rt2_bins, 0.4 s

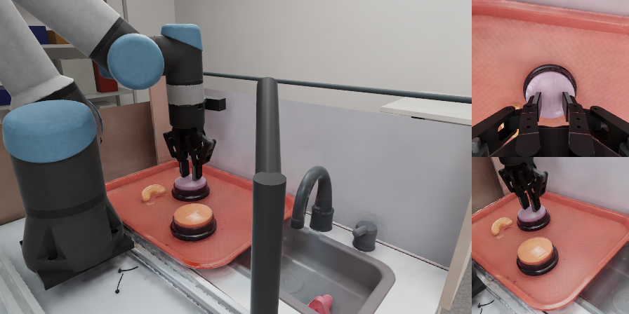R 264 28 124, 1 0 -100, 19 -98 0, 28. Camera -123 -502 404, 66 66 -36, 71 -71 0

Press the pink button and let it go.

0 128 128 126 128 128 128 172
